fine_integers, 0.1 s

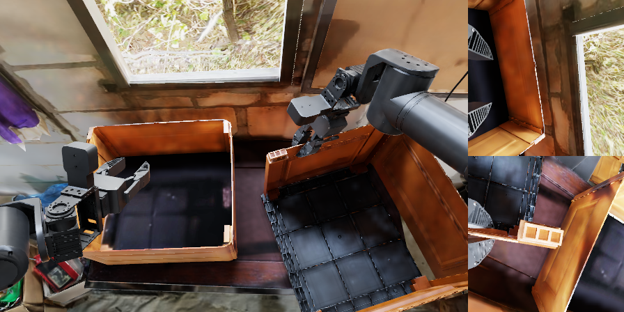R 537 -102 265, -18 35 -92, 87 50 2, 11. L 453 282 339, 78 -15 -61, -18 -98 1, 51. Camera 152 1 988, 45 8 -89, 4 -100 -6
53717,-10219,26504,-13901,-24066,-3086,1103,45313,28235,33944,27335,-2421,13416,5079

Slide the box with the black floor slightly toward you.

52700,-9331,26290,-13235,-24234,-2834,0,45298,27524,33873,27427,-2581,13304,5546
